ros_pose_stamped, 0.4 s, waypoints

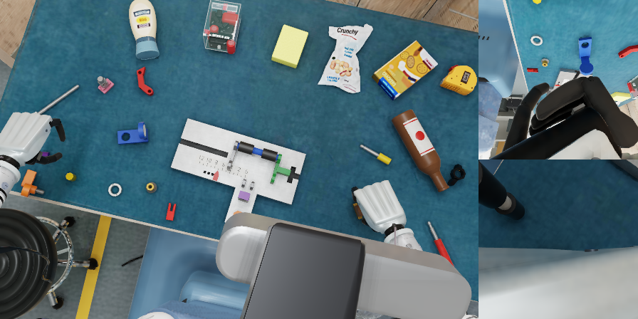R 341 -268 44, -17 30 -94, 87 50 0, 43, tips -31 73 137, -36 130 136, -30 80 72, -46 83 67, -64 89 60. L 325 420 189, 6 -57 -82, 99 11 -1, 25, tips 34 80 133, 39 121 132, 32 81 71, 49 85 65, 65 90 57. Camera 194 1 1125, 19 4 -98, 20 -98 0
right_pose: {position: {x: 0.3412, y: -0.2678, z: 0.0440}, orientation: {x: -0.492, y: -0.853, z: -0.087, w: 0.152}}
right_gripper: {position: 0.0432}
right_thumb: {thumb_x: -0.0312, thumb_y: 0.0730, thumb_z: 0.1371}
right_index: {index_x: -0.0356, index_y: 0.1300, index_z: 0.1359}
right_middle: {middle_x: -0.0295, middle_y: 0.0800, middle_z: 0.0722}
right_ring: {ring_x: -0.0464, ring_y: 0.0834, ring_z: 0.0665}
right_little: {little_x: -0.0637, little_y: 0.0889, little_z: 0.0600}
left_pose: {position: {x: 0.3252, y: 0.4196, z: 0.1888}, orientation: {x: 0.637, y: 0.710, z: -0.203, w: 0.222}}
left_gripper: {position: 0.0245}
left_thumb: {thumb_x: 0.0337, thumb_y: 0.0805, thumb_z: 0.1333}
left_index: {index_x: 0.0388, index_y: 0.1210, index_z: 0.1318}
left_middle: {middle_x: 0.0320, middle_y: 0.0805, middle_z: 0.0713}
left_ring: {ring_x: 0.0491, ring_y: 0.0854, ring_z: 0.0652}
left_little: {little_x: 0.0654, little_y: 0.0900, little_z: 0.0573}

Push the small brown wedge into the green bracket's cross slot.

right_pose: {position: {x: 0.3427, y: -0.2724, z: 0.0305}, orientation: {x: -0.496, y: -0.851, z: -0.087, w: 0.149}}
right_gripper: {position: 0.0493}
right_thumb: {thumb_x: -0.0311, thumb_y: 0.0738, thumb_z: 0.1368}
left_pose: {position: {x: 0.3250, y: 0.4194, z: 0.1887}, orientation: {x: 0.636, y: 0.710, z: -0.203, w: 0.222}}
left_gripper: {position: 0.0298}
left_thumb: {thumb_x: 0.0337, thumb_y: 0.0806, thumb_z: 0.1332}
left_index: {index_x: 0.0388, index_y: 0.1208, index_z: 0.1317}
